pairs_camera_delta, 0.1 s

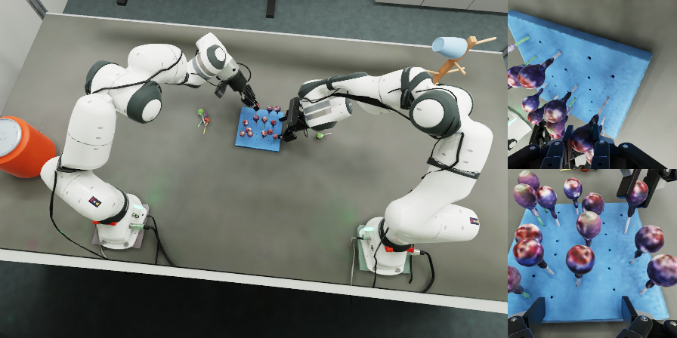R 113 -183 1328, -68 14 72, 16 -93 33, 84. L 12 -276 1297, 59 66 48, 9 -63 77, 25. Camera 1206, 2 -34 -94

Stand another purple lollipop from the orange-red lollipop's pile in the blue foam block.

R: position x=+3 y=+11 z=+16 rotation rx=-0.6 ry=+0.2 rz=-0.7 grip=+1 | L: position x=+0 y=+6 z=+6 rotation rx=-0.1 ry=-0.2 rz=-0.1 grip=-25
